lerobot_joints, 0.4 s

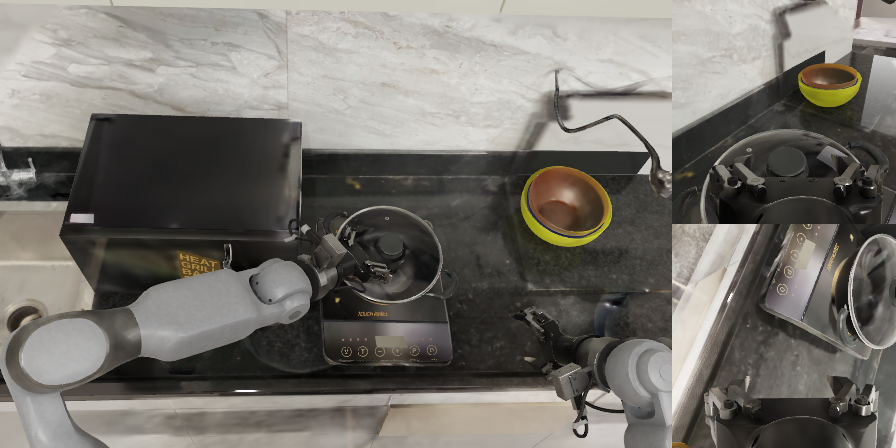R joints -138 11 125 110 8 16 -72, 430 -410 171, 52 26 -82, 73 36 58, 86. L joints -59 -72 94 -95 -121 5 -10, 610 -173 197, 56 -68 -48, -79 -61 -5, 86. Camera 3 -1 1250, 53 -6 -85, -3 -100 5
{"right_j1.pos": -138.1, "right_j2.pos": 10.8, "right_j3.pos": 125.0, "right_j4.pos": 110.0, "right_j5.pos": 8.2, "right_j6.pos": 16.1, "right_j7.pos": -71.9, "right_grip.pos": 98, "left_j1.pos": -59.3, "left_j2.pos": -71.6, "left_j3.pos": 93.5, "left_j4.pos": -94.7, "left_j5.pos": -120.6, "left_j6.pos": 5.0, "left_j7.pos": -9.8, "left_grip.pos": 98}

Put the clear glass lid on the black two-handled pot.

{"right_j1.pos": -138.1, "right_j2.pos": 10.8, "right_j3.pos": 125.0, "right_j4.pos": 110.0, "right_j5.pos": 8.2, "right_j6.pos": 16.1, "right_j7.pos": -71.9, "right_grip.pos": 100, "left_j1.pos": -62.3, "left_j2.pos": -68.6, "left_j3.pos": 93.1, "left_j4.pos": -99.4, "left_j5.pos": -121.5, "left_j6.pos": 5.6, "left_j7.pos": -11.3, "left_grip.pos": 100}
